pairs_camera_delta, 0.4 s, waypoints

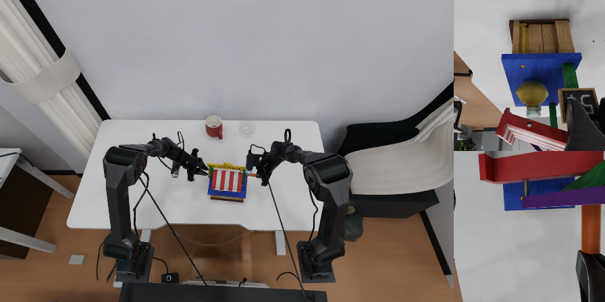R 133 103 1035, -25 48 84, 12 -85 52, 0. L -95 87 1063, 62 44 65, 7 -86 51, 16. Camera 1090, -1 -52 -85

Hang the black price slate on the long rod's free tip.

R: position x=+15 y=-1 z=-7 | L: position x=-22 y=+2 z=+0 rotation rx=-0.2 ry=+0.7 rz=+1.1 grip=-1
